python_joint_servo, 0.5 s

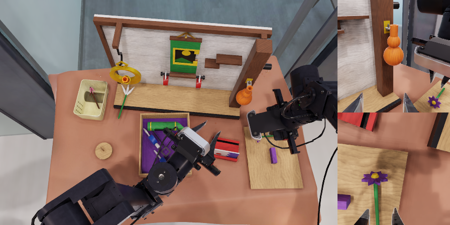R joints -2 109 73 -48 -10 -98, 363 -289 67, 6 16 -98, 99 11 8, 23. L joints -54 129 50 83 -11 2, 341 -109 138, 74 -68 0, -68 -74 0, 38. Camera 126 -3 813, 37 0 -93, -3 -100 -1
right.servo_j([-0.030, 1.906, 1.276, -0.831, -0.179, -1.713])
right.gripper.move(0.023)
left.servo_j([-0.936, 2.257, 0.864, 1.444, -0.200, 0.034])
left.gripper.move(0.038)

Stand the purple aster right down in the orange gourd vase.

right.servo_j([-0.017, 1.938, 1.295, -0.876, -0.154, -1.681])
left.gripper.move(0.039)
